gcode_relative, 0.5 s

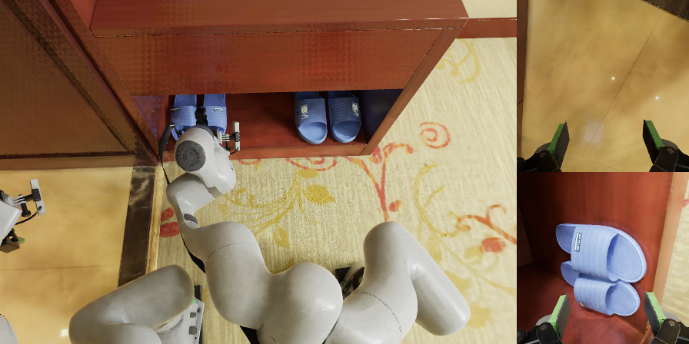R 520 155 197, 66 -2 -75, -75 3 -66, 87. L 228 625 309, 8 20 -98, -93 -33 -15, 87. Camera -31 43 1086, 40 -4 -92, -11 -99 0

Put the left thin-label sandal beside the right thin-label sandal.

T1 G91 G1 X-5.9 Y0.7 Z1.7 A0.0 B-0.2 C0.0 S87.6
T2 G91 G1 X0.0 Y0.0 Z0.0 A0.0 B0.0 C0.0 S87.2
